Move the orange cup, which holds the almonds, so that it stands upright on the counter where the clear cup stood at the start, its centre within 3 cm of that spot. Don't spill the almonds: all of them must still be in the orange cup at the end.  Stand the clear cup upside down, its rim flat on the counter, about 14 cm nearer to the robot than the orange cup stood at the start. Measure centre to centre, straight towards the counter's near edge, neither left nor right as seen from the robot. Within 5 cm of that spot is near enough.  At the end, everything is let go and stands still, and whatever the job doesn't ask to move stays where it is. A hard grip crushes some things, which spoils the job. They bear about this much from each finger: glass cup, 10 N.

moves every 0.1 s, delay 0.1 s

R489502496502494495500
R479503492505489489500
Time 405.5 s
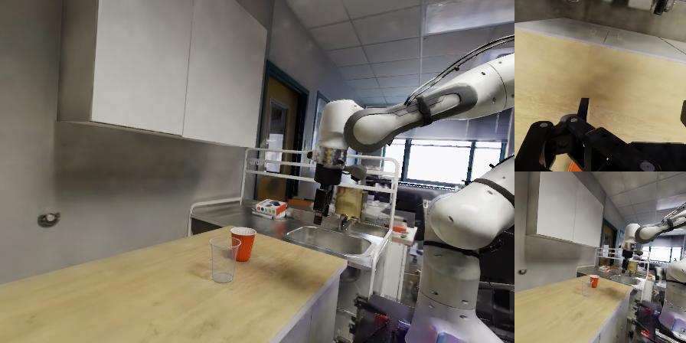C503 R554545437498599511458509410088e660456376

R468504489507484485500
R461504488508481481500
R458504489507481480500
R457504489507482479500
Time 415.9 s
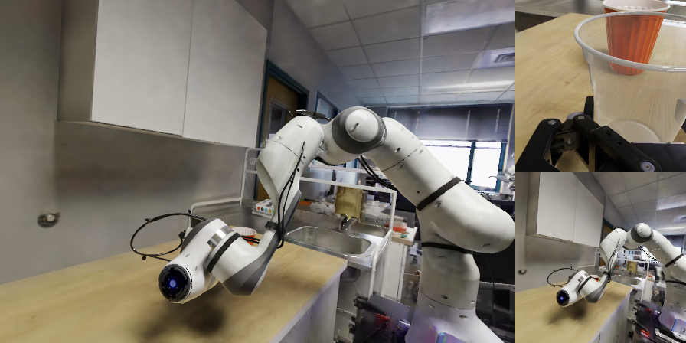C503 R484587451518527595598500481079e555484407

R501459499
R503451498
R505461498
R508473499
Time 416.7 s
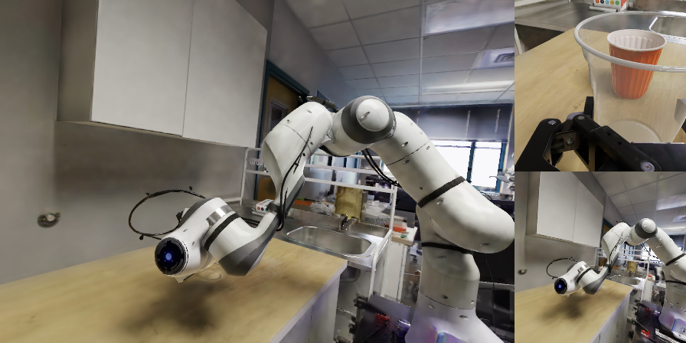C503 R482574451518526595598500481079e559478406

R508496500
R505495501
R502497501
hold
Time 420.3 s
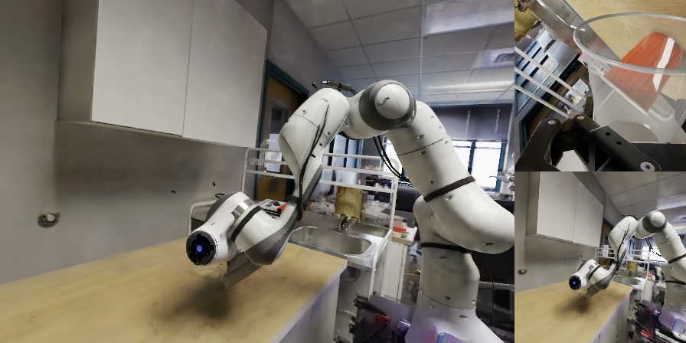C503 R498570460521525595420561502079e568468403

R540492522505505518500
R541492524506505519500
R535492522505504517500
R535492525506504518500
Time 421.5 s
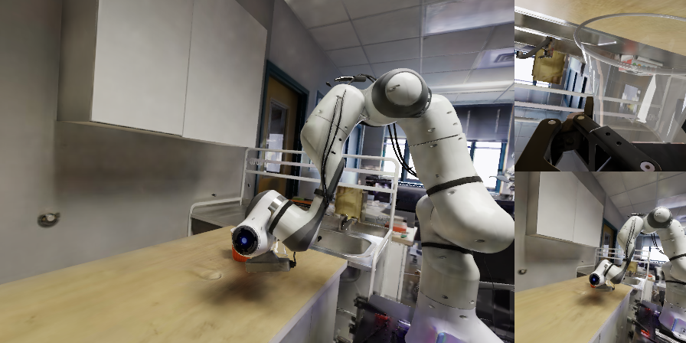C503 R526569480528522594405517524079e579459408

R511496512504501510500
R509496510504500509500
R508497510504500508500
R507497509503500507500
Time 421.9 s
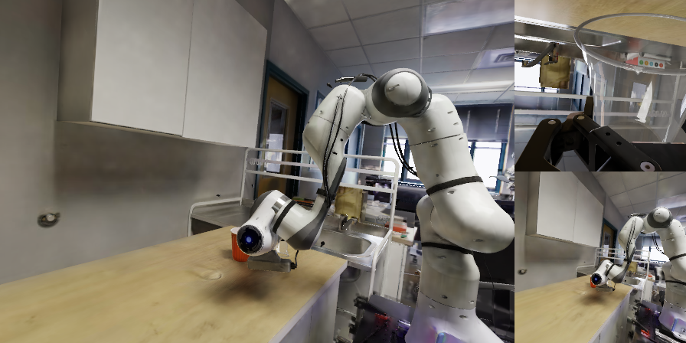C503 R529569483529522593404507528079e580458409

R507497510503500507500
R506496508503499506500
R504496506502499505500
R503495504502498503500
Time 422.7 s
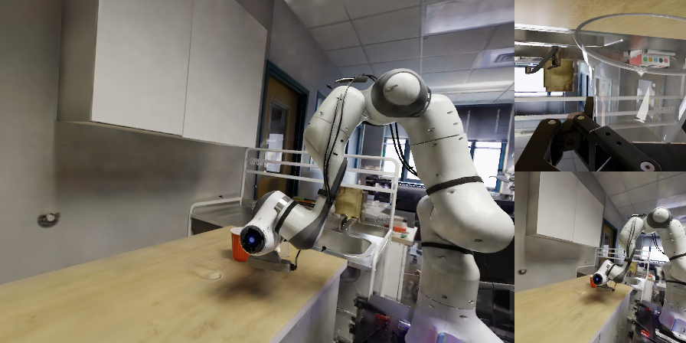C503 R531569485529521593404501529079e581458409

R502497502
R501498501
hold
hold
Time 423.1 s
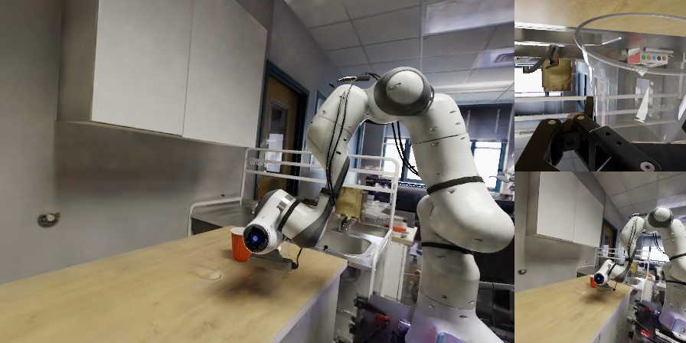C503 R531568486527521594404500528079e582457409

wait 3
R499513499
R498526498
R498530496
R497531495
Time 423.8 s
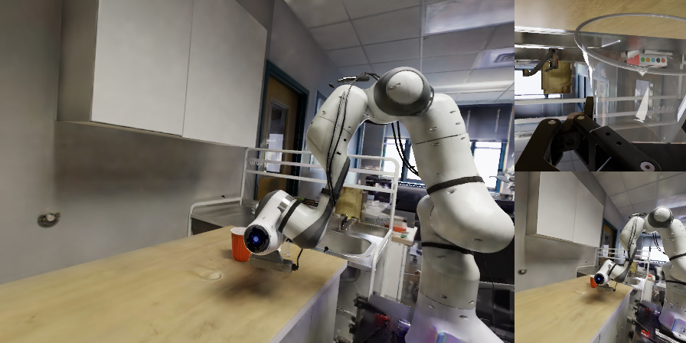C503 R532570485527522594404499528079e581457409

R493526487
R488520480500500499500
R485516475498500500500
R486514473497501501500
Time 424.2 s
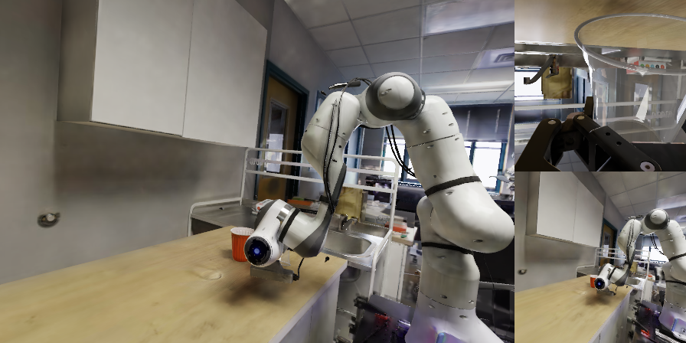C503 R531577483526523594404500527079e578460409

R490511479497502501500
R492511481497503501500
R494512483497503500500
R495513483496503500500
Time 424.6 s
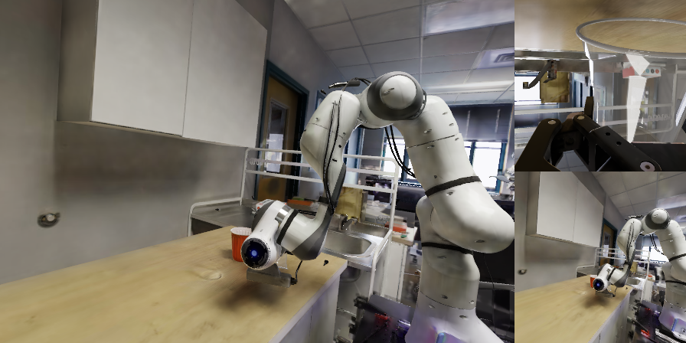C503 R529578478525525593403499526079e577460408

R495513484496502500500
R495512484497502500500
R495512484497502500500
R495511483497502500500
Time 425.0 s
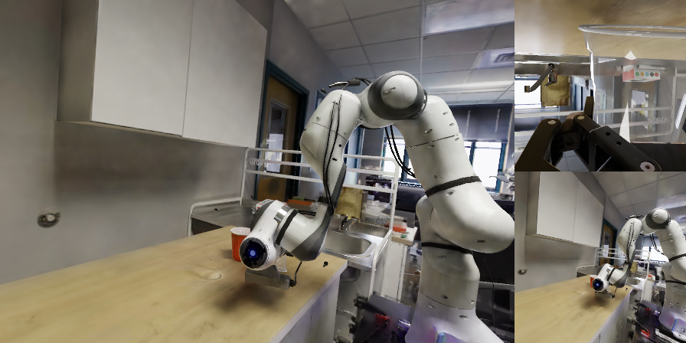C503 R528579475525527593403499526079e577460408

R496510484497502500500e491506491
R496509487498503499500e492506492
R497507490499503499500
R498506494499503499500
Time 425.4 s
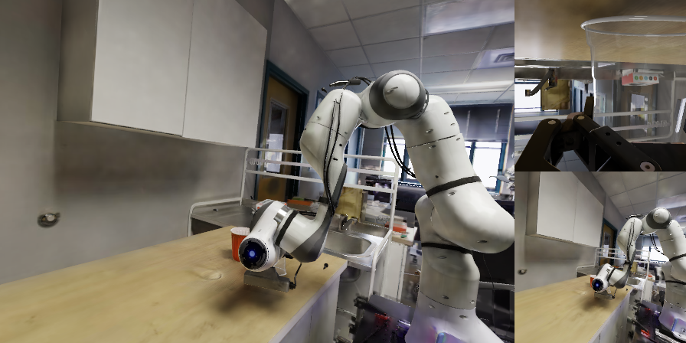C503 R527580472524529593403499526079e576460406

R498506496
R499506497
R498506497
R498505497
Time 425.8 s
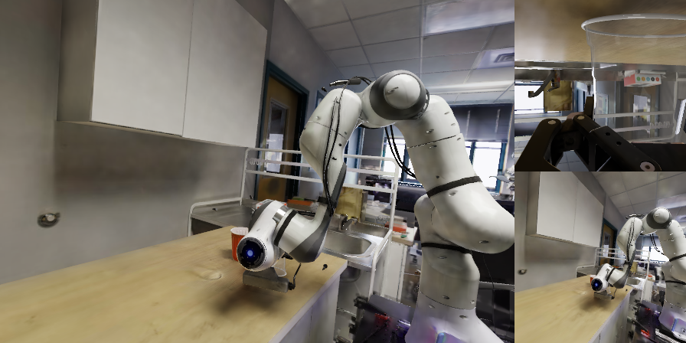C503 R527580472526530592404498527079e576461406

R499504499
R500502500
hold
R502500501
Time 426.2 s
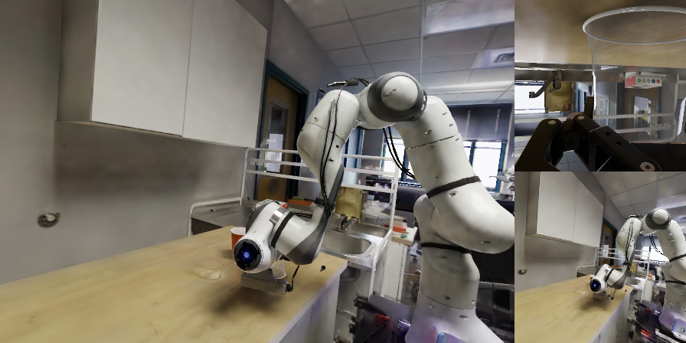C503 R526582471527530592404500528079e575462405

R502500501
R502500500
R502500500
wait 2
R501500499500500500509
R501499498500500500509
R497496487500500500507
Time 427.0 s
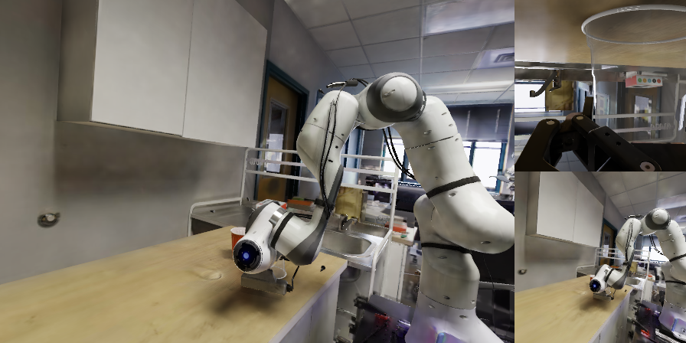C503 R527582471527530592404500528084e574462405

R493491477
R485488465500500501500
R479486456499501502500
R476485453498503502500
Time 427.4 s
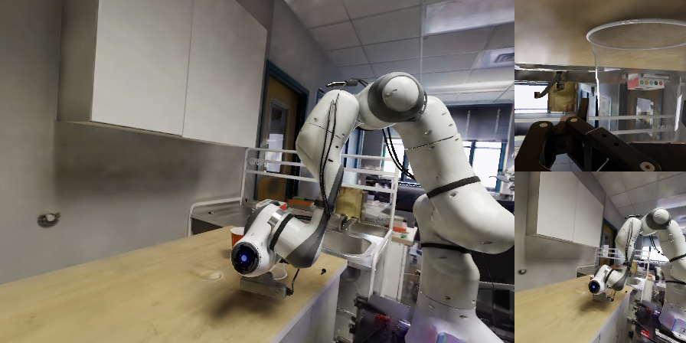C503 R526582465528531591404501530088e574462404

R467487460498504501500
R460490468498504501500
R456494476498504501500
R453499490498505500500e476522492
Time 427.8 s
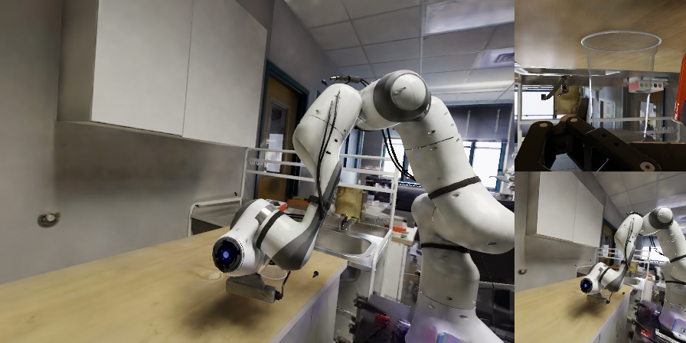C503 R518580453530534589405499533088e572464400

R451502501498505500500e473526495
R449503509498505500500
R449502517498505500500
R450502522498506500500
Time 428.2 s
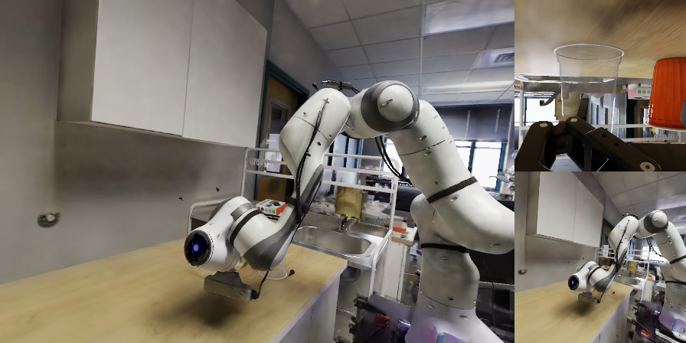C503 R505582452534538586407500537088e566470399

R454501523498506501500
R464500519499505500500
R471499519499504500500
R477498518499503500500
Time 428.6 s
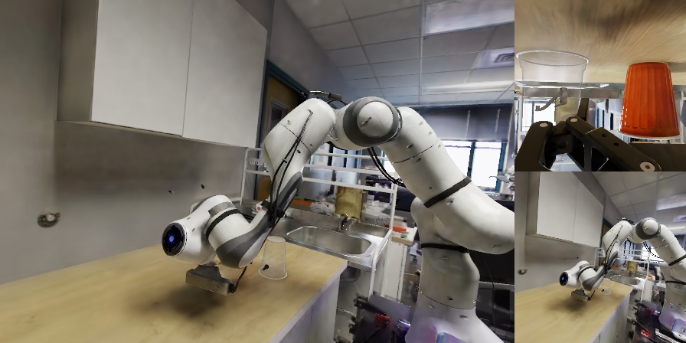C503 R494583459537540584409500541088e559477401

R480496517499503500500
R483495516499503500500
R485494514
R487493512
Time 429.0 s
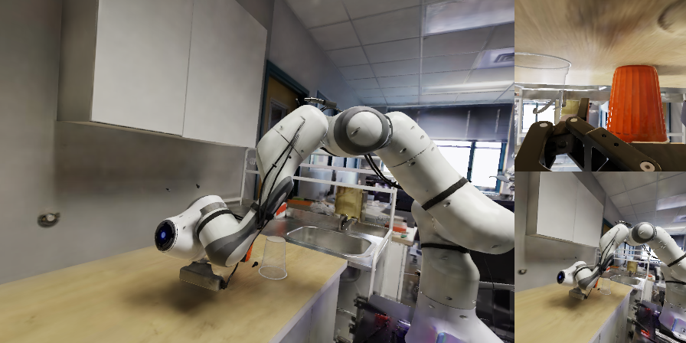C503 R490585463539541582410500543088e556482403

R489493510499502500500
R489493509
R490493509
R490493509
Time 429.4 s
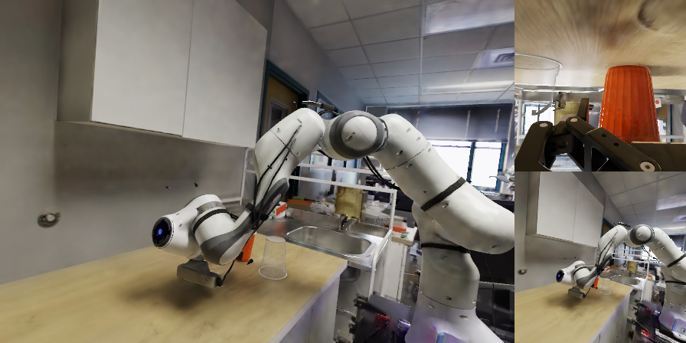C503 R487585466540542582410500544088e555484404

R492493507
R494493505
R495492503
R496492502
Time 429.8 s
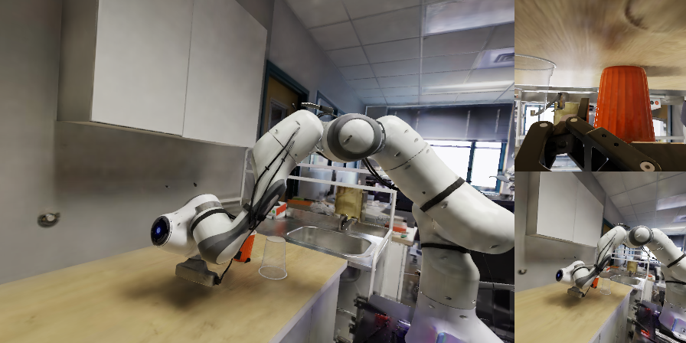C503 R486585467540542581410500544088e554485405

R496491502
R496491502
R497493502
R498495501
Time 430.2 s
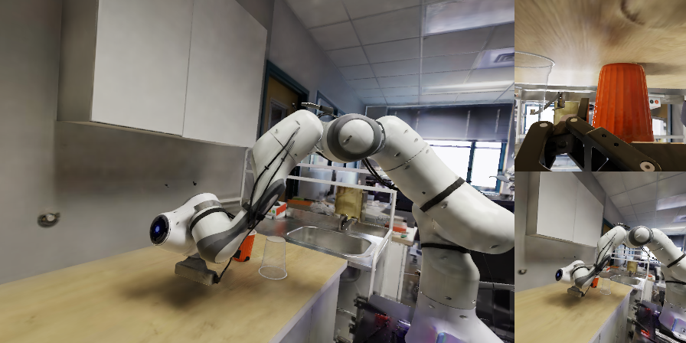C503 R486584468541542581410500545088e554485405

R499498501
hold
hold
hold
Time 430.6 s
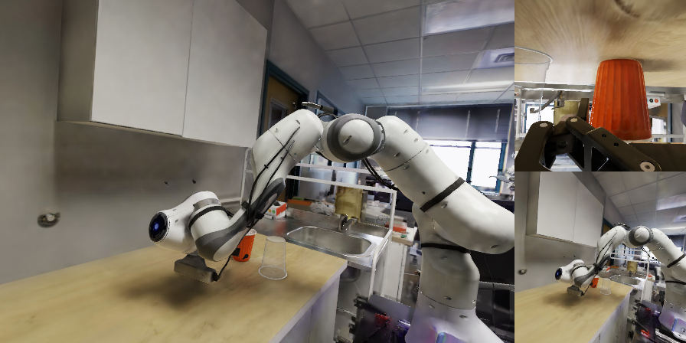C503 R485583468541542581411500545088e554485405

hold
R508505512
R515510524
R517511528
R519511535
R517509535
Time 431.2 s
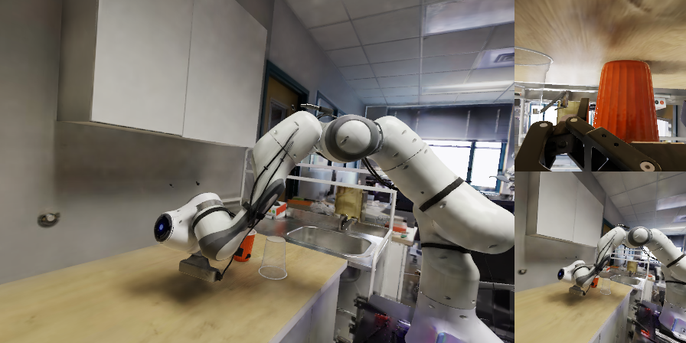C503 R489585473543542580412502547088e555485407

R516506532500497502500
R512503524500497502500
R510500520501497502500
R509497516501496502500
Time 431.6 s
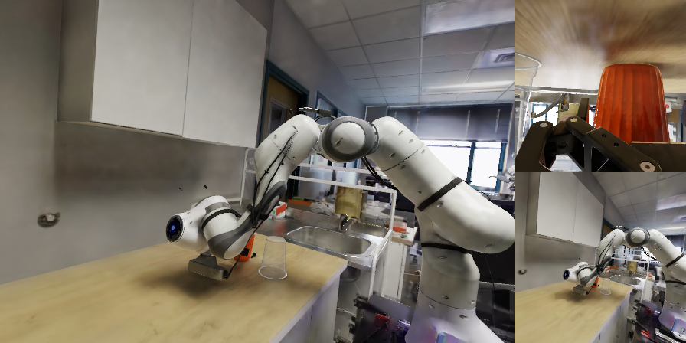C503 R493588483545542579412502548088e555485411

R508496514501496502500
R507496512500496502500
R507495511500496503500
R505495508500496503500
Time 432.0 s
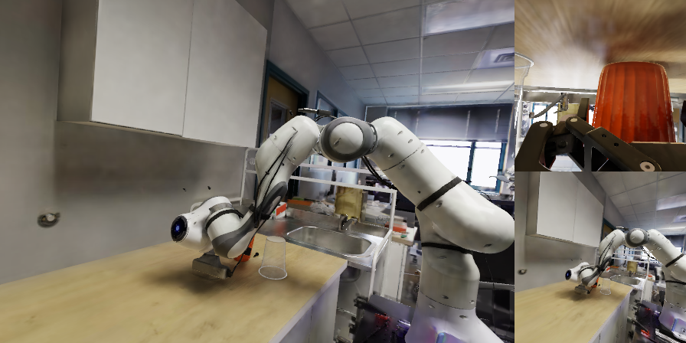C503 R495589487545542579412502548088e555485413

R506494508501496502500
R506494508501496502500
R506495508501496502500
R505496506500496502500
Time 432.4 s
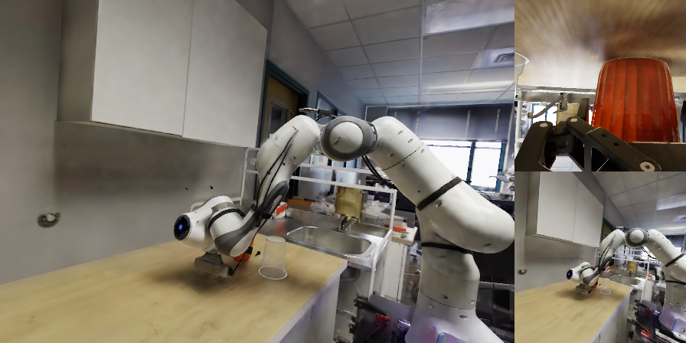C503 R496589489545542579412502548088e556484414

R504495505500496502500
R503495503500496502500
R502495502500496502500
R502495501500496502500
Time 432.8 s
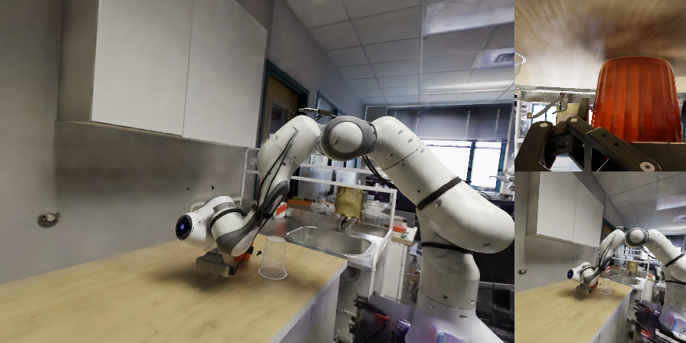C503 R497589490545542579412502548088e556484414

R502495501500496502500
R504495500500497502500
R505497500
R504499499
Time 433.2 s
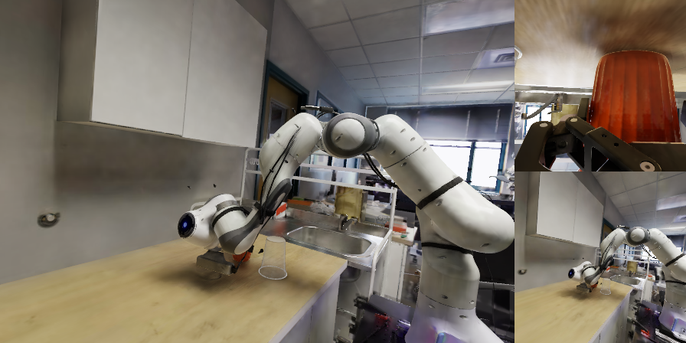C503 R496587491541543580411501545088e558482414

R503501499
R501502500
R499502500
R498502501
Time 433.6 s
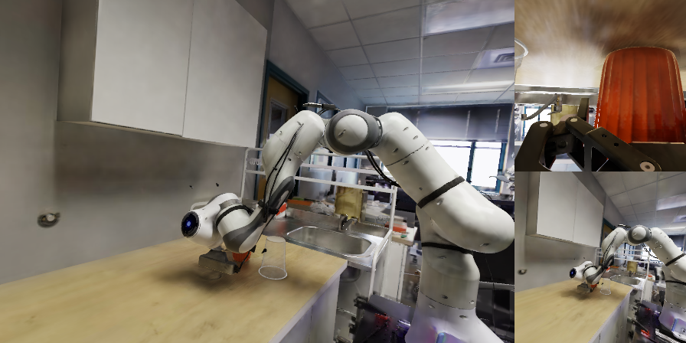C503 R498587490541543581411501545088e559480414

R498501501
R498501501
R498501501
R498501501
R498501501
R498501501
R498501501501500500460
R498501501501500500460
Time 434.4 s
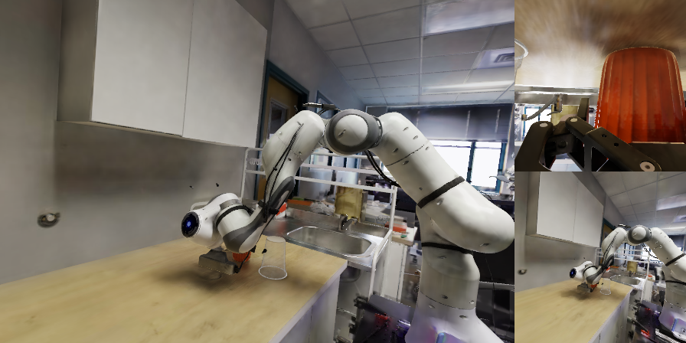C503 R498587490541543581411500545087e559480414

R498502500501500500460
R499502500500500500460
R499502500500501500460
R499502500500501500460
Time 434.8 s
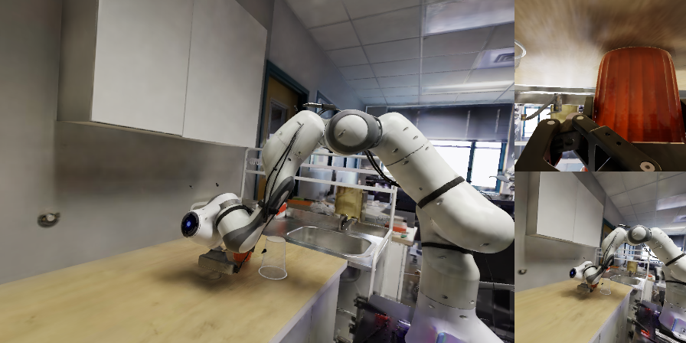C503 R498587490540543581411500545080e559480414

R499502500
R500502499
R501502499
R501502499
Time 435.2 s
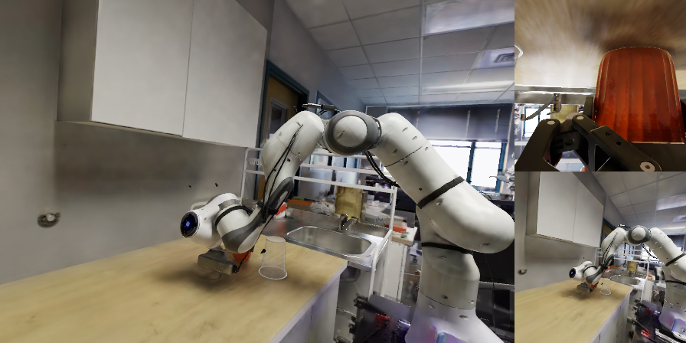C503 R497587491540543581411500545080e558481414

R497487486500498499490
R493472473500496499490
R489471459500495499490
R488471449500494499490
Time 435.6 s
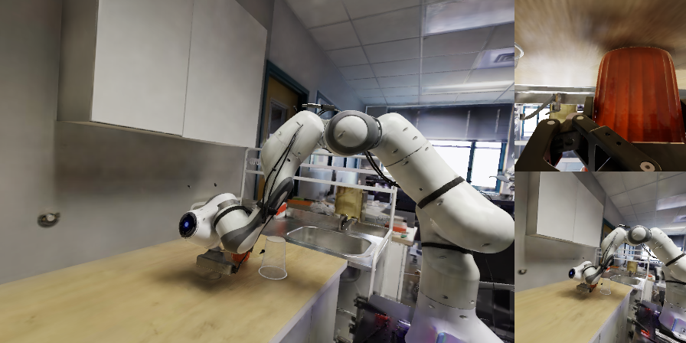C503 R495586488539542582410499544080e558480413

R491474449499494499490
R494480450499495499490
R497484451499496499490
R499486454499496499490
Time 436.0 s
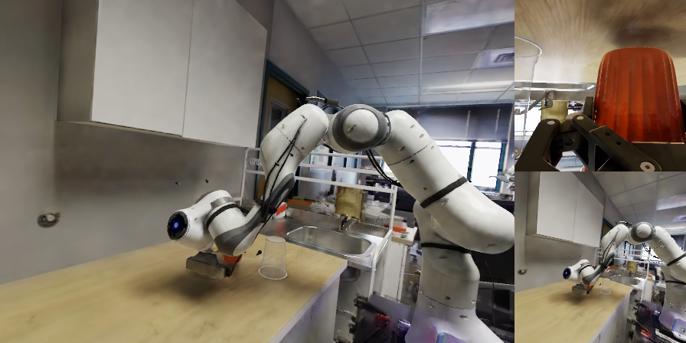C503 R489582474534542584407499538080e558479407

R499487453499496500490
R498487453499496500490
R498487456500497500490
R501486467
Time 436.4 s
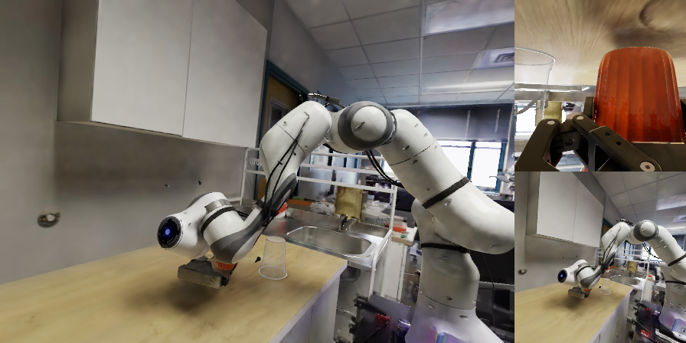C503 R485583461530542586406500533080e558479402

R502490474500498500490
R501494479499498500490
R502497482499498500490
R502499484500498500490
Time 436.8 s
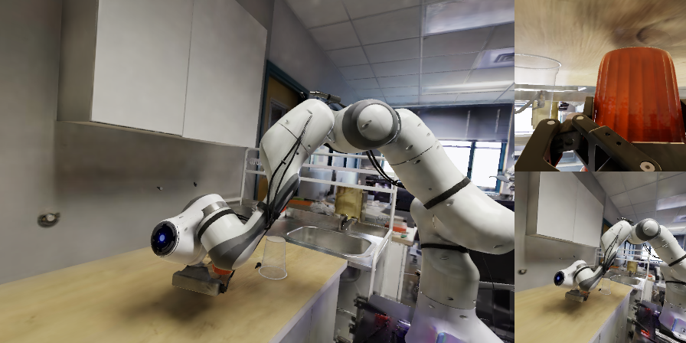C503 R484583453527542586405500530080e558479399

R503502488500497500490
R504503492500497500490
R504504495500496500490
R503504497500496500490
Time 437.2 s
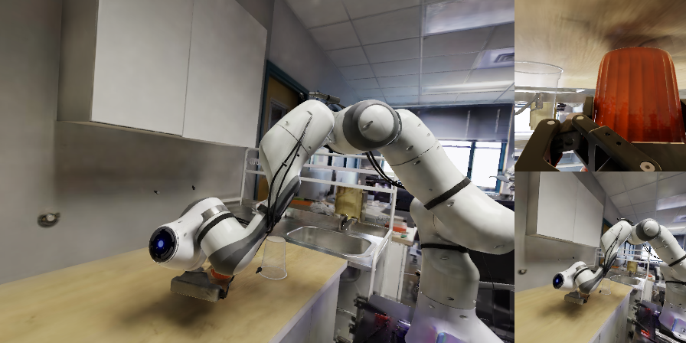C503 R484585450526542587404500528080e558479398

R502501498500496500490
R501500499500494500490
R501500499500492501490
R501500498500493501490
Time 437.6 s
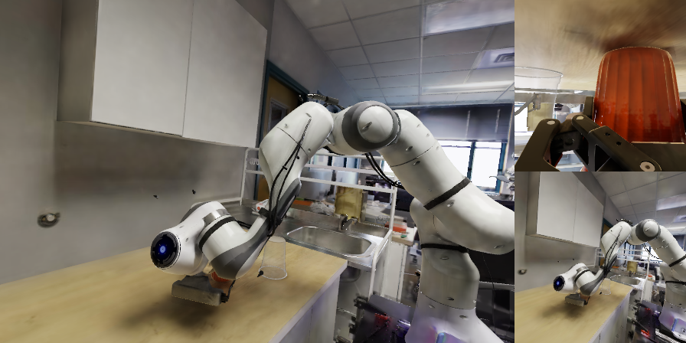C503 R484587450524542587404501526080e557480398

R503500497499495501490
R504500496498496501490
R504500496498496501490
R504500496498496501490
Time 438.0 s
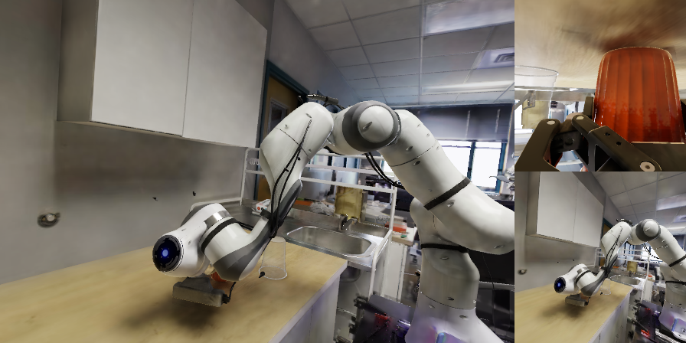C503 R483587450522541589403500524080e558480398

R504500496498496501490
R504500496498497501490
R505500497
R504500498
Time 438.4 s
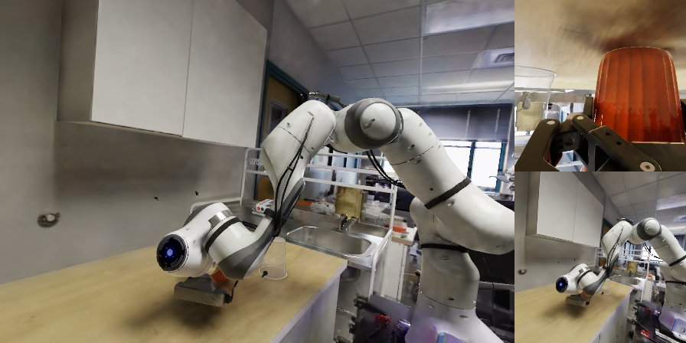C503 R483587450519542589402500521080e559478398

R504500499
R502500500
hold
hold
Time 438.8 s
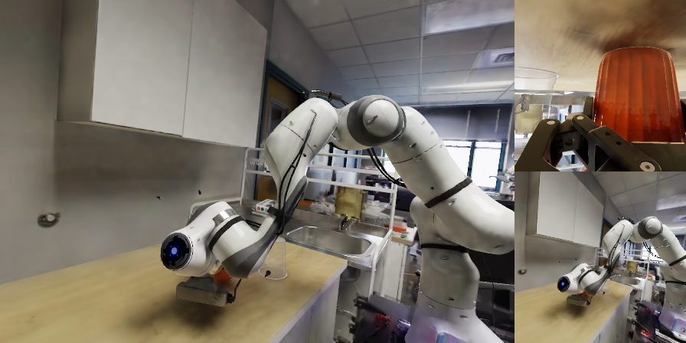C503 R484587449518543589402500520080e560477398

R500500499500501499514
R499499498500501499508
R496497484500501499508
R493494470
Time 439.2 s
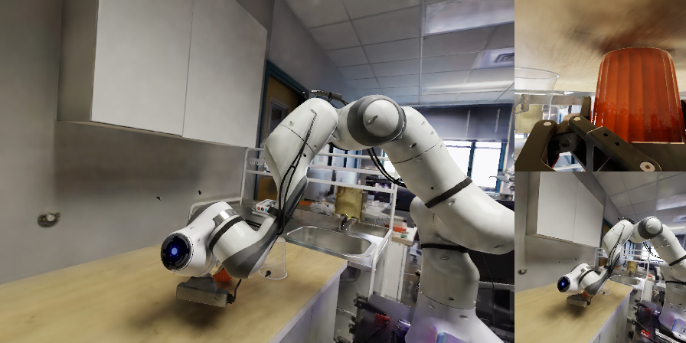C503 R484587449518543589402500520086e560477398

R492492470
R491485468
R490481470502503499500
R490479472502503499500
